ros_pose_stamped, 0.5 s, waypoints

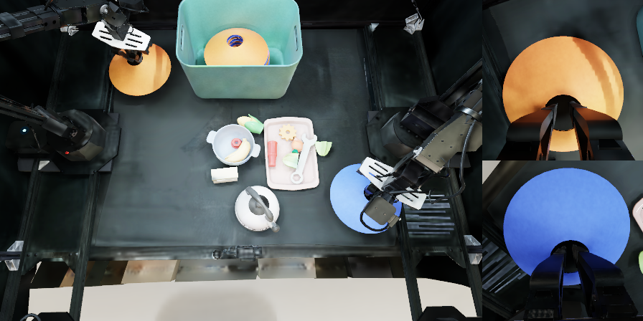R -180 -323 85, -11 8 -99, 62 78 0, 7. L 230 318 93, 13 -5 -99, -31 -95 0, 12. Camera -318 18 814, 31 -1 -95, -1 -100 1
right_pose: {position: {x: -0.1796, y: -0.3235, z: 0.0846}, orientation: {x: -0.328, y: -0.942, z: -0.022, w: 0.065}}
right_gripper: {position: 0.0068}
left_pose: {position: {x: 0.2301, y: 0.3178, z: 0.0927}, orientation: {x: 0.985, y: -0.159, z: 0.069, w: 0.012}}
left_gripper: {position: 0.0120}

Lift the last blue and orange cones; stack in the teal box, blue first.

right_pose: {position: {x: -0.1323, y: -0.2859, z: 0.1907}, orientation: {x: -0.475, y: -0.877, z: -0.031, w: 0.063}}
right_gripper: {position: 0.0451}
left_pose: {position: {x: 0.2312, y: 0.3009, z: 0.2134}, orientation: {x: 0.966, y: -0.251, z: 0.062, w: 0.018}}
left_gripper: {position: 0.0450}
